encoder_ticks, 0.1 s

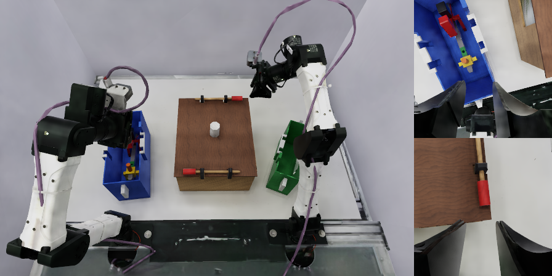R joints 7 126 146 -88 -49 -71, 441 -152 271, 18 78 -61, 98 -11 14, 35. L joints -15 67 100 -84 1 0, 211 249 330, 61 -17 -78, -26 -96 0, 35. Camera -162 15 944, 51 -1 -86, -1 -100 0
2122,3480,3713,1051,1490,1239,35,1877,2815,3188,1095,2054,2052,35

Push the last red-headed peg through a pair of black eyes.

2109,3420,3662,1093,1596,1405,41,1877,2815,3188,1095,2054,2052,36
